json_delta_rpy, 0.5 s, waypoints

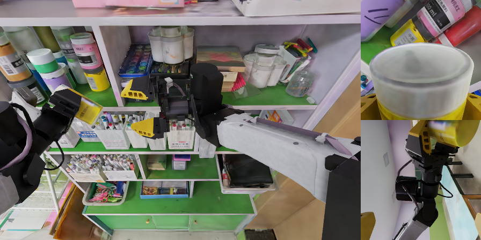R 369 126 365, -9 100 0, -1 0 -100, 94. L 436 316 335, 100 -5 -7, 2 -62 78, 65. Camera 72 8 617, 73 0 -69, 0 -100 -1

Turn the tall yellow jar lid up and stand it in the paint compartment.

{"right": {"position": {"x": 1.6, "y": 1.3, "z": -4.6}, "rotation": {"roll": -0.3, "pitch": 0.7, "yaw": -0.5}}, "left": {"position": {"x": 14.5, "y": 0.6, "z": 20.0}, "rotation": {"roll": 32.6, "pitch": -2.9, "yaw": -1.5}, "grip": 0.56}}
